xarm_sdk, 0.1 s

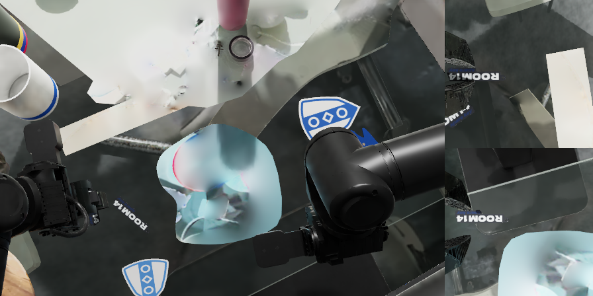R 120 -95 43, 0 0 -100, 97 -25 0, 37. L 348 261 14, 1 0 -100, -18 -98 0, 19. Camera 201 54 981, 14 -7 -99, -44 -90 0
right.set_servo_cartesian([119.8, -94.8, 43.0, 179.9, 0.1, 75.4])
right.set_gripper_position(331)
left.set_servo_cartesian([347.5, 261.2, 13.9, -179.8, -0.4, -10.4])
left.set_gripper_position(174)

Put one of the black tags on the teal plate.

right.set_servo_cartesian([119.7, -94.7, 43.0, 179.9, 0.2, 75.5])
right.set_gripper_position(326)
left.set_servo_cartesian([345.9, 261.9, 18.1, -179.9, 0.2, -10.4])
left.set_gripper_position(110)
